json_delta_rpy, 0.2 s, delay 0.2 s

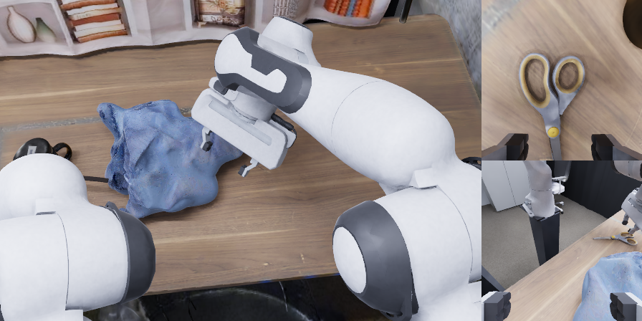R 475 -58 255, -49 50 -71, 69 73 3, 78. L 429 373 80, -6 -15 -99, 70 -72 7, 50. Camera 2 -31 1127, 47 -6 -88, -12 -99 0

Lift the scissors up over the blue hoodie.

{"left": {"position": {"x": -0.8, "y": -0.2, "z": -0.8}, "rotation": {"roll": -0.1, "pitch": 0.6, "yaw": 0.5}, "grip": 0.63}}
